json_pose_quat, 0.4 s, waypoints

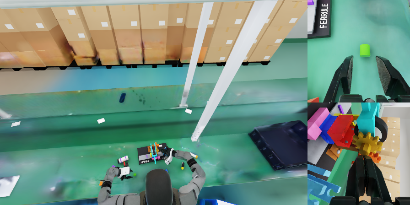R 332 -45 114, 41 85 -34, 13 31 94, 0. L 193 191 36, 1 -72 -69, -100 -2 0, 35. Camera -47 25 1129, 66 -4 -75, -7 -100 -1
{"right": {"position": [0.332, -0.045, 0.114], "rotation": [0.134, 0.176, 0.800, 0.558], "gripper": 0.000}, "left": {"position": [0.193, 0.191, 0.036], "rotation": [0.273, 0.656, -0.646, 0.279], "gripper": 0.035}}

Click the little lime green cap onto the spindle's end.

{"left": {"position": [0.191, 0.180, 0.022], "rotation": [0.275, 0.655, -0.647, 0.276]}}
